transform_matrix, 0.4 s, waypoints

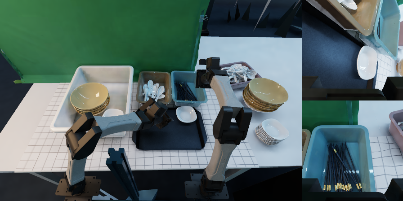R 516 -328 176, 69 -2 -73, -4 -100 0, 40. L 316 -138 95, 59 -46 -66, 26 -67 69, 38. Camera -129 -35 832, 63 0 -78, 2 -100 1
right matrix: 0.727 -0.035 0.686 0.516 -0.028 -0.999 -0.022 -0.328 0.686 -0.003 -0.727 0.176; gripper: 0.040
left matrix: 0.765 0.255 0.591 0.316 0.579 -0.674 -0.459 -0.138 0.281 0.693 -0.664 0.095; gripper: 0.038

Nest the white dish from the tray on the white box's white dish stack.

right matrix: 0.727 -0.037 0.686 0.516 -0.029 -0.999 -0.024 -0.328 0.686 -0.003 -0.728 0.176
left matrix: 0.731 0.253 0.633 0.327 0.617 -0.643 -0.455 -0.172 0.292 0.723 -0.626 0.086
